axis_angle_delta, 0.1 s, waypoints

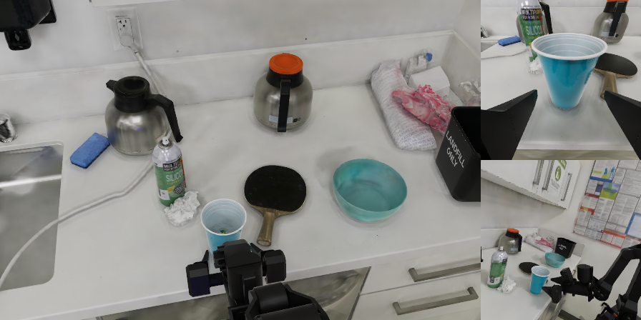R 314 166 70, 84 42 -35, 45 -89 1, 86. Camera -206 16 870, 69 18 -70, 27 -96 2

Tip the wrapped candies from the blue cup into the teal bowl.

position: 3.3 1.9 -1.5; rotation: 0.35 -0.92 -0.17 0.6
